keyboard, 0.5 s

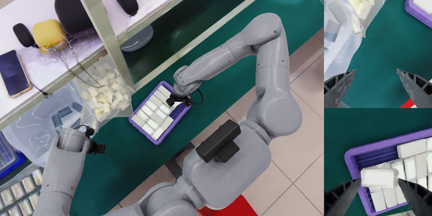R 73 1017 279, -13 99 -10, -81 -16 -57, 68. L -306 957 41, 0 100 0, 98 0 -19, 82. Camera 1089, 0 97 23, 100 0 0

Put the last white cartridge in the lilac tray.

R> d6 r4 s32 k1 q12 j1 x11
